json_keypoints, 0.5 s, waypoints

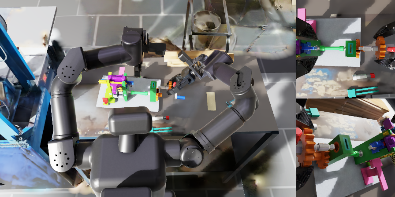R 436 -188 123, -18 73 -66, 92 -10 -37, 74. L 456 -32 247, -1 1 -100, -99 12 1, 33. Camera -323 -65 1276, 52 -1 -85, -2 -100 0
{"right": {"points": [457.8, -275.6, 202.1, 392.8, -182.8, 140.6, 479.8, -192.6, 105.9]}, "left": {"points": [457.6, -32.6, 366.9, 430.2, -28.6, 247.2, 482.6, -34.8, 246.6]}}

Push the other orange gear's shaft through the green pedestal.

{"right": {"points": [458.7, -265.5, 202.6, 399.9, -173.4, 138.7, 474.3, -181.5, 109.2]}, "left": {"points": [457.7, -32.4, 367.0, 429.4, -28.4, 247.3, 483.3, -34.8, 246.6]}}
